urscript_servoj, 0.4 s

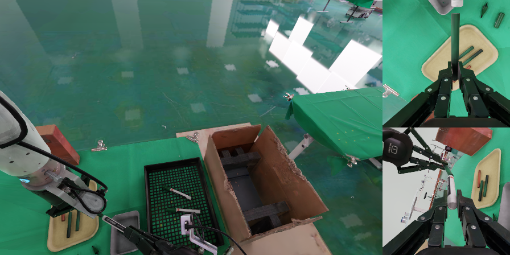R joints 21 -62 -45 59 -9 -50 -2, 336 55 207, 58 81 -9, 25 -29 -92, 13. L joints -114 72 100 -69 93 82 -15, 436 199 212, 7 10 -99, -82 58 0, 9. Camera 221 -57 778, 63 -18 -75, -19 -98 7
servoj([0.3726, -1.0829, -0.7778, 1.0260, -0.1519, -0.8729, -0.0300]) # right
rq_move(220) # right
servoj([-1.9943, 1.2636, 1.7446, -1.2079, 1.6262, 1.4258, -0.2702]) # left
rq_move(232) # left

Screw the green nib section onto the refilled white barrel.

servoj([0.3720, -1.0849, -0.7768, 1.0280, -0.1511, -0.8711, -0.0300]) # right
rq_move(255) # right
servoj([-1.9978, 1.2715, 1.7503, -1.2410, 1.6261, 1.4248, -0.3113]) # left
rq_move(255) # left
